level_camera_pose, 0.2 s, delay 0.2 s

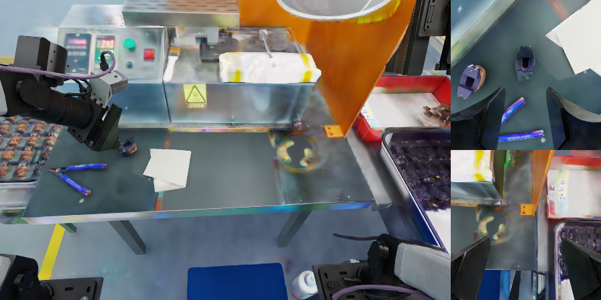R 327 242 373, -6 55 83, 100 -2 8, 87. L -250 466 383, 40 79 47, 76 1 -65, 50. Camera 551, 3 80 60, 100 -3 0
R582561343494555583600498508087 L437617346540579547576501435050

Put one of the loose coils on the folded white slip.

L437616347546578543569499427051
